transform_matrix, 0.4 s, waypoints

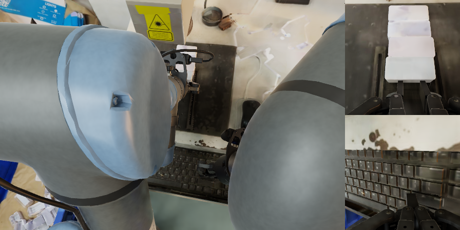R 244 22 -38, 0 50 -87, 0 -87 -50, 0. L 491 132 25, 57 1 -82, 1 -100 0, 24. Camera 84 3 767, 37 17 -91, 19 -98 -10
right matrix: 1.000 0.003 0.004 0.244 0.001 -0.866 0.500 0.022 0.005 -0.500 -0.866 -0.038; gripper: 0.000
left matrix: 0.819 0.005 0.574 0.491 0.002 -1.000 0.007 0.132 0.574 -0.004 -0.819 0.025; gripper: 0.024

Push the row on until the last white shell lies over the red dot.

right matrix: 1.000 0.005 0.005 0.244 0.002 -0.872 0.489 0.020 0.007 -0.489 -0.872 -0.042
left matrix: 0.824 0.006 0.567 0.493 0.003 -1.000 0.007 0.132 0.567 -0.004 -0.824 0.025
